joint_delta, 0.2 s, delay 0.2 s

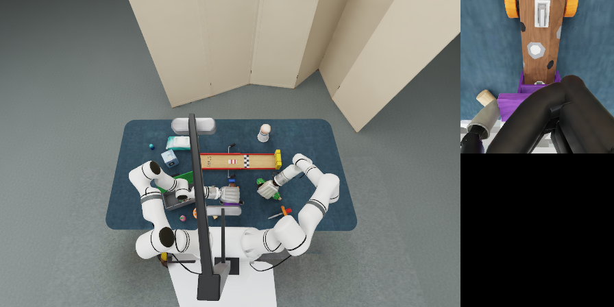R joints 42 -81 38 -56 -42 -73 -166, 301 -229 48, 28 -26 -92, -66 65 -38, 55, tips -20 89 127, -33 139 146, -32 80 87, -42 81 67, -56 83 55. L joints -76 -83 5 -103 92 35 25, 208 -16 98, -21 1 -98, -2 -100 -1, 87, tips -1 77 137, 9 157 145, 18 80 84, 35 78 77, 50 82 63. Camera -43 -29 1260, 43 1 -90, -2 -100 -2

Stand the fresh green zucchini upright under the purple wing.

R514453494588495475465474t501502498i500496500m500500500 L500500500500500500500483t500499500i500500500
